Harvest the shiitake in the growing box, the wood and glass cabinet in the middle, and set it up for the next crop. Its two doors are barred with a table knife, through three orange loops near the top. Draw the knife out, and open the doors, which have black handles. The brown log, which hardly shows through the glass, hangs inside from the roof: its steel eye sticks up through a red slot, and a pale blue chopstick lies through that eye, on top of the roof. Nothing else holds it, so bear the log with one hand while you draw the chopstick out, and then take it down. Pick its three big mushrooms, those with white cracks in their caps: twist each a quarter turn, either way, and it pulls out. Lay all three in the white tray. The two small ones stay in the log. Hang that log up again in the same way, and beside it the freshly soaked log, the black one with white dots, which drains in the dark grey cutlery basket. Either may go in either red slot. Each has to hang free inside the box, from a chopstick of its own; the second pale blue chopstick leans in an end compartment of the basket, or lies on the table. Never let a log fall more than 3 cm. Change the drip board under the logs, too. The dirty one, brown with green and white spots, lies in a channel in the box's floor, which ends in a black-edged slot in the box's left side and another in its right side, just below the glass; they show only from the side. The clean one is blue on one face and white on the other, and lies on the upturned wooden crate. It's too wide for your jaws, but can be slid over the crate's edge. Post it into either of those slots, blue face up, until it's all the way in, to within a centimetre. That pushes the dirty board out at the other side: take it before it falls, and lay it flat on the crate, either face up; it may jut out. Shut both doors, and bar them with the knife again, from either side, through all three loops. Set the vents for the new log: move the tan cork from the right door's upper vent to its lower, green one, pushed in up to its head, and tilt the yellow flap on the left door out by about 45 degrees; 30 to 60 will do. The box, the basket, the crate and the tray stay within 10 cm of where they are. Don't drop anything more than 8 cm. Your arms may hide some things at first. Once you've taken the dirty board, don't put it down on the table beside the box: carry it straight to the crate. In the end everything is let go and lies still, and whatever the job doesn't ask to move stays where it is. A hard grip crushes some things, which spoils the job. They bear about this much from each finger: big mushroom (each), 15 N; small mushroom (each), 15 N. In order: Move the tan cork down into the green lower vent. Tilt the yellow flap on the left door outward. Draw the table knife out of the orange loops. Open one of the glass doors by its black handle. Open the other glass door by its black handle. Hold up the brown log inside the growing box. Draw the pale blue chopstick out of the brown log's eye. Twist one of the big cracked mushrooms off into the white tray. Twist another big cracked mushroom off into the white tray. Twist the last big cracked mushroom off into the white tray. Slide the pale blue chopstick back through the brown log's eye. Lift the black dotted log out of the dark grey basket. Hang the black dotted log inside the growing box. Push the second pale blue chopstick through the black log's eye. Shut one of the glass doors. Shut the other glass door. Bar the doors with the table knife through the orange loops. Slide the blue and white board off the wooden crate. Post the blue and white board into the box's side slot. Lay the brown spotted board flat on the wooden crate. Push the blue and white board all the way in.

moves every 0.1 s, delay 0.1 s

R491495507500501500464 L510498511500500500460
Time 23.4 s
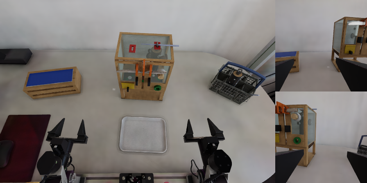C558 R571657312495503600600496505087 L429656311506501600600499494087

R481491515500501501465 L521497522500500500460
R471492519498498501479 L534504528496504500464
R479500514497498500500 L527511521494504501483
R479499514497499499500 L529512522495503501494
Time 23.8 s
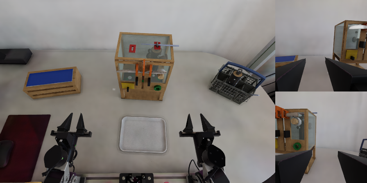C558 R565653317497501600600497503052 L434653317504497600600499496040

R479493516 L532512524496502501500
R473492519498500500500 L536514526495503502500
R482496514 L528514519495503502500
R481496514 L529516516496502502500
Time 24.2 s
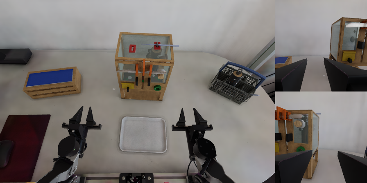C558 R557649323499501600600497501052 L444653326505498600600499495037

R479492517500501501500 L531515516
R474489520500501501500 L538520518497502502500
R481495514 L528518513497502502500
R482494514500501500500 L528517512497502502500
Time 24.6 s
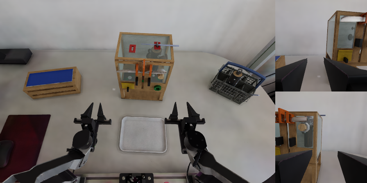C558 R550646329500501600600497500052 L454657332504499600600499496037

R480490516 L531515514
R474489519500501501500 L537516517
R482492514 L527514512
R481493514 L527514511
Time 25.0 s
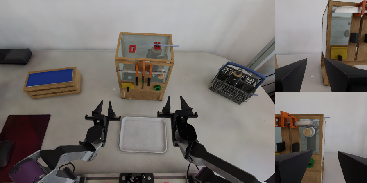C558 R542642334502501600600498498052 L464661338505500600600500495037

R479491517500502501500 L531513513
R475489520 L537516516
R482493514 L527513511
R486494514500501501500 L526512513
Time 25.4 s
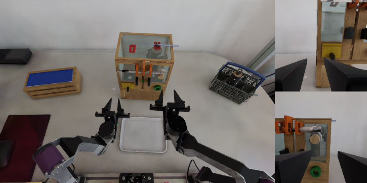C558 R535637340504500600600499496052 L474665343505500600600500495037

R486494517 L529513516
R485495519 L532513518
R489497515500501500500 L525512513
R494499515 L516509514
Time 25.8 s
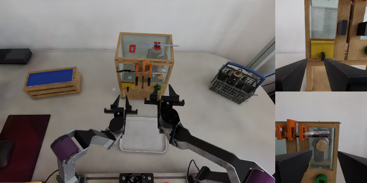C558 R529635345505500600600500495052 L483668349505500600600500495037

R498501516 L510506515
R500501516 L508505515
R499502510 L504504510
R500502508 L503504508
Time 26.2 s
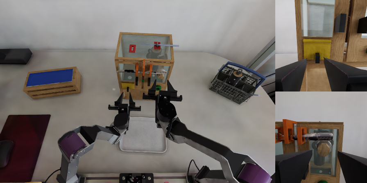C558 R528634351506500600600499494052 L486669354505500600600500495037

R500502509 L502503508
R500502509 L502503509
R500502508 L501503508
R500502508 L502503508
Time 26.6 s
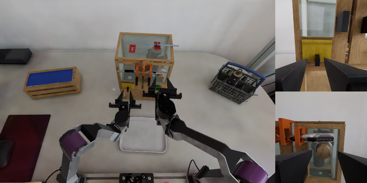C558 R529634353506500600600499494052 L487669357505500600600499495037

R501502508 L502503508
R500502507 L502503507
R500502504 L501503503
R499502502 L501503501
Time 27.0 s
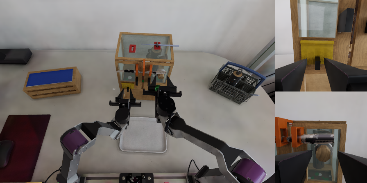C558 R529634356506500600600499494052 L487669360505500600600499495037

R500502501 L502503500
R500502501 L502503500
R500502501 L501503500
R500502501 L501503500
R500502501 L501503500
R500502501 L502503500
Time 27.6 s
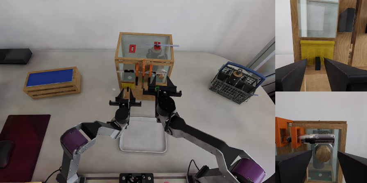C558 R529634356506500600600499494052 L487669360505500600600499495037

L502503500
L501503500
L501503499
L502504499
L502503500
L501503500
L501503499
L502503499
L502502500
L502502500
L501503499
L501503499
L502502500
L502502500
L501503499
L501503499
L502502500
R499500502500500500460 L503503501500501500463
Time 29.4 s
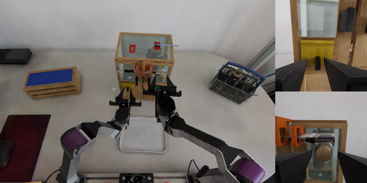C558 R529634356506500600600499494052 L487669360505500600600499495037

R498499504500500500460 L505505502500501500463
R498499503500500500463 L504505501500500501479
R499499502500501500474 L501505501500500501491
R499499502500500500474 L501504501500500500491
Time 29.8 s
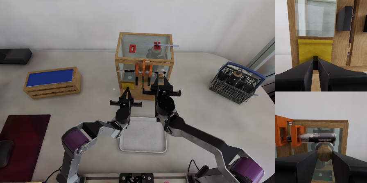C558 R528635357506500600600499494026 L488670361506499600600500494010

R499499502500500500474 L501504501499500500491
R498499493 L501505501
R498499484 L501504501
R498499477 L501503498494500501491
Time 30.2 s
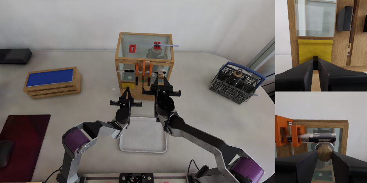C558 R528635356506500600600499494026 L488670361506499600600500494010

R498499475 L501502496490500501491
R498507477500499504490 L501501495487500501491
R499516480501500507490 L501501494487500501491
R500521488501500511490 L501500494487501501491
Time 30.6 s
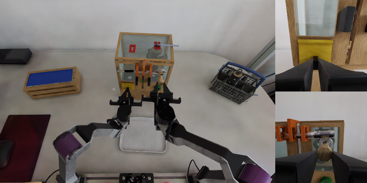C558 R527636347506500600600504494026 L488669359506512599600499494010

R500522495500500515490 L501499494488501501491
R501522499500500515490 L501497494488500501491
R500521499501500515490 L501496493488500501491
R500522499500501515490 L501496494488501501491
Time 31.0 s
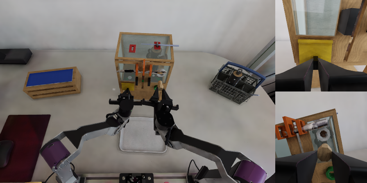C558 R527643345505499600596527495026 L488669358505529596600499495010

R500523499500501515490 L500496494488500501491
R500522499501500515490 L500497494488500501491
R501522499500500515490 L500496494488500501491
R501523500500500515490 L500493493489500501491
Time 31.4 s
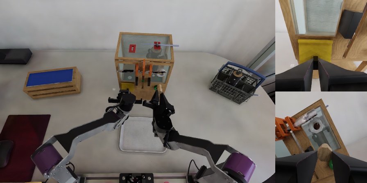C558 R527651345506499600587550496026 L488668356505544589600500494010

R500521500501500516490 L500490492490500501491
R500522499500500515490 L500486494494500501491
R500523499500500515490 L500483496
R500521500500501514490 L500486498
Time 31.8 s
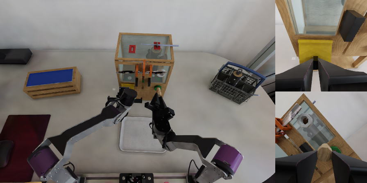C558 R527658345505499600571570497026 L487667354505556583600501493010

R500519500500501512490 L500487499503499499491
R501514499500500509490 L500488500503499499491
R502510503500500504490 L500491500503499499491
R501506506 L500494501503499499491
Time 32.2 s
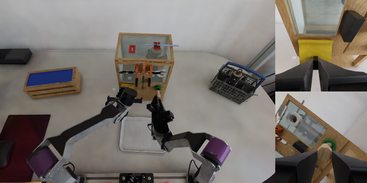C558 R527664345505499600559581497026 L487667354505557582600501493010

R501504507 L500496501503499499491
R500501507500500501490 L500498502
R500501508 L500500502
R500501507500500501490 L501501501
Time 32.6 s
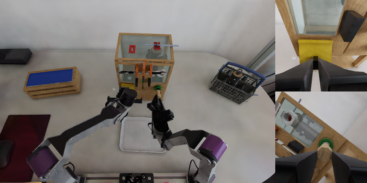C558 R528666348505500600558581497026 L487667354505556583600501493010

R500501504 L501501501
hold
hold
hold
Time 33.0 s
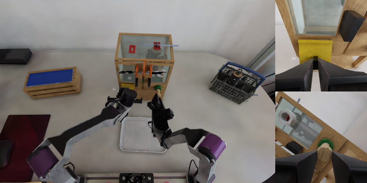C558 R528666349505500600558582497026 L487667354505555583600501493010

R500500501 L501498498500499500527
R500500502500499500490 L501496496500499500527
L501498495500501500519
R501500504 L502498494
R501499506 L502497493
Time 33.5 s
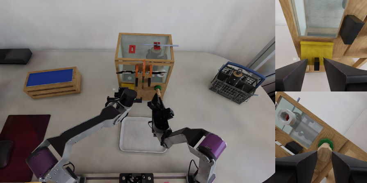C558 R528666350504500600558582498026 L487666354504554584600500495035

R501500506 L503498493
R501499506 L502498492
R501499507 L501499492
R501499507 L501499492
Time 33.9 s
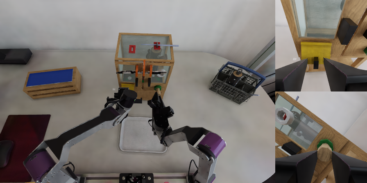C558 R528667352504500600558581497026 L487664352505553584600499495035

R500499507 L501498492
R501499507 L501498492
R501498507 L501499493
R501499507 L502499493
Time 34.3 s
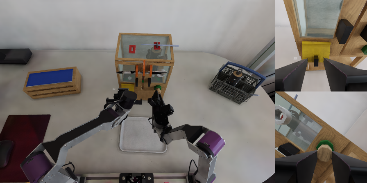C558 R528667355504500600558581497026 L487663350505553584600499495035

R501499507 L502499492
R501499506 L501499492
R501498504 L501500494
R501499503 L501501496
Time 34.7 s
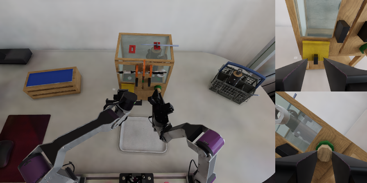C558 R528667356504500600558581497026 L487662349505553584600499495035

R500500500 L500500500500500500500
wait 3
R500501500500500500520 L501499498500499492500
R500500500500500500520 L502496496501498484500
R500500489500500500515 L502495495501499481500
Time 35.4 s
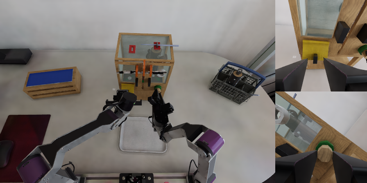C558 R528667356504500600558582497036 L487661348508553585600492496035

R499500479 L501495496501498481500
R498492475500500503500 L500495496501498481500
R499483478500500507500 L501495496501498481500
R500472486501500511500 L500495496501498481500
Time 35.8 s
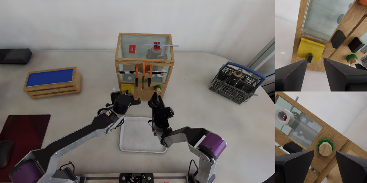C558 R528666350504501600555583497044 L489659346519547586593464499035

R501467493502500513500 L501495496501498481500
R501464496502501514500 L500495496501498481500
R501463496502501514500 L501496495501498481500
R500461497502500514500 L500496495501498481500
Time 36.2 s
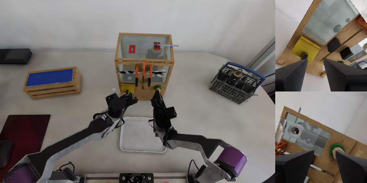C558 R528656347504502600540592497044 L490657345529539588579439501035

R500461497502500515500 L501496495501499481500
R500462497503500515500 L501496496501499481500
R500462496503500514500 L500497496501498481500
R500463496502501514500 L500497496501498482500
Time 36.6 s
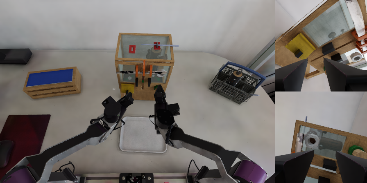C558 R528643346503501600520598498044 L491655343536528589559419502035

R500463497502501514500 L501497495501498482500
R500475498502500508500 L502499496500500490500
R502482505502500505500 L503500496500500490500
R501486512500500505500 L503497496501499485500
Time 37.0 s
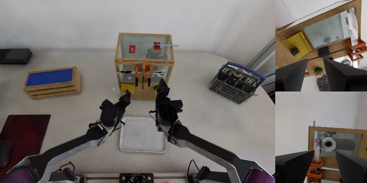C558 R528632346504500600505600500044 L490653342538518591539408502035

R501489510500501504500 L503499496501500490500
R501494510 L503503496500500491500
R501499512 L503500496500499488500
R501501512 L503500496500499489500
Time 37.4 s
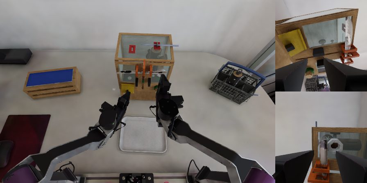C558 R528628350504500600501600500044 L491651341539509592521402500035

R500501507 L502502497500500494500
R500500506 L502502498500500496500
R500500507 L502501498500500494500
R501500508 L503500497500500493500
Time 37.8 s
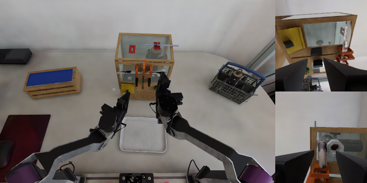C558 R528629353504500600501600500044 L491650340538504592510401500035

R501500507 L502501497500500493500
R501500507 L503501497500500493500
R500500505 L502502498500500496500
R500500502 L502503499
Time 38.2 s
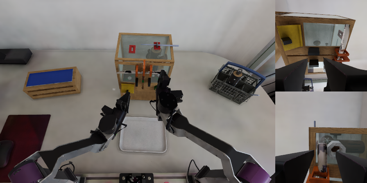C558 R528629356504500600501600500044 L492650340538499593500400499035

L501502499
hold
hold
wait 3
R498498501500500500460
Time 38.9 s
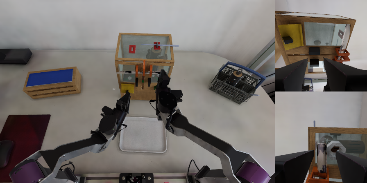C558 R528629356504500600501600500044 L492650339538499592500400500035

R496495501500500500460
R496496501500500500470
R498499501500500500482
R499500500500500500482
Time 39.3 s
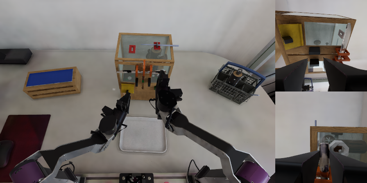C558 R528627357504500600501600500019 L492650339538499592500400500035

R500500500500500500482
R512499499
R524497498
R536497497
R539497496
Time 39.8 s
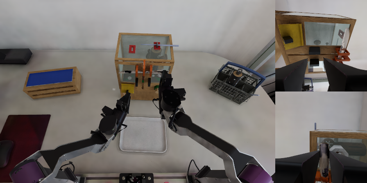C558 R532627357503501600501600499019 L492650339538500592500400500035

R539498496
R539498496
R539498496
R538499496
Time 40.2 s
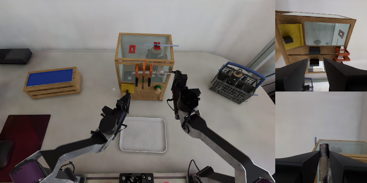C558 R547627356503501600501600499019 L492650339538500592500400500035

R538499496
R539499496
R538499496
R535501488
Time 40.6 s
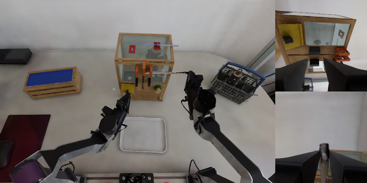C558 R561627356503501600501600499019 L492650339538500592500400500035

R533504481
R529505479
R519517482494501501490
R510530485486501501490
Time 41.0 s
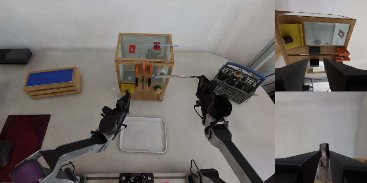C558 R573630350504502600501600498019 L492650339538500592500400500035

R504522490489500501490
R502521495489500501490
R501529498485500501490
R500535498481500501490
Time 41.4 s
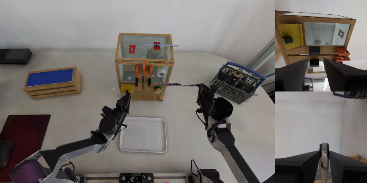C558 R575641347504521598500598479019 L492650339538500592500400500035

R500536499480500501490
R500536500480500501490
R501536500480500501490
R501537500480500501490
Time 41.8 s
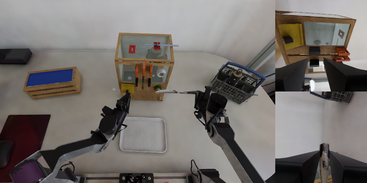C558 R575656345503547588499588453019 L492650339538500592500400500035

R501537499480500501490
R500537499480500501490
R500537500480500501490
R500538500480500501490
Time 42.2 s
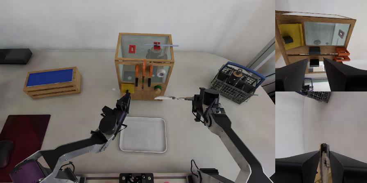C558 R575670344503570571498572430019 L492650339538500592500400500035

R501539500479500501490
R501539499479500501490
R500538499480500501490
R500538499480500501490
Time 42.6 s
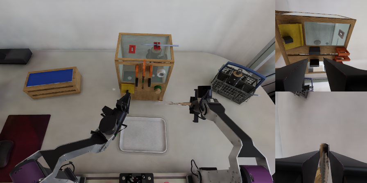C558 R575685343502587549497549413019 L492650339538500592500400500035

R500537499480500501490
R500524500487500501490
R500520501492500500490
R501518501494500500490
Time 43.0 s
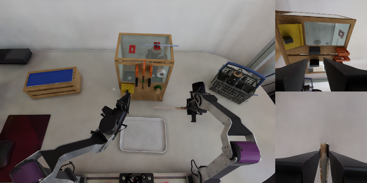C558 R575697343501596529497529404019 L492650339538500592500400500035

R501519500493500500490
R500517498494500500490
R500513500497500500490
R500511500
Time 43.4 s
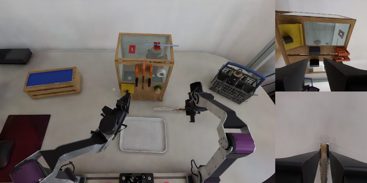C558 R575703342501598521497522402019 L492650339538500592500400500035

R500509501
R500509500
R500509499
R500509498
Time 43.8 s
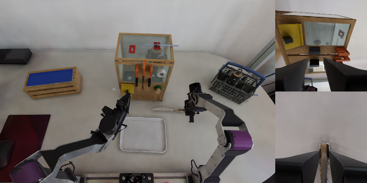C558 R575706343501598522497522402019 L492650339538500592500400500035

R500507498
R500504499
hold
hold
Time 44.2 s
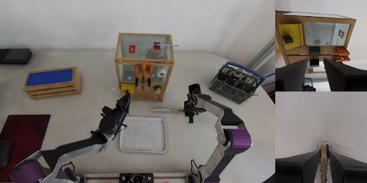C558 R575708343501598521497521402019 L492650339538500592500400500035

hold
R500500500500500500538 L506500514500500500521
R500500500500500500538 L513500528500500500521
R500500499500500500529 L510501526500500500510
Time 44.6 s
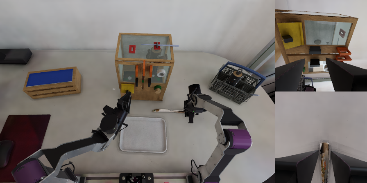C558 R575708343501598522497522402036 L494650342539499592500400500050

R500486499500500500509 L507502522
R499472497 L507502522
R499473500 L505501518
R490471506509498501500 L504501516
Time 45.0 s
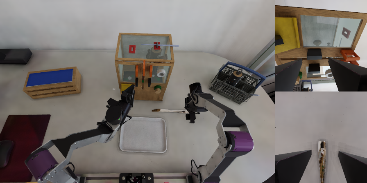C558 R575703342501598520496520402055 L497650350539499592499400499056

R480471504514496502500 L505502517
R483480500511497501500 L504502513
R482482500512497501500 L504502514
R477481501515496502500 L505501516
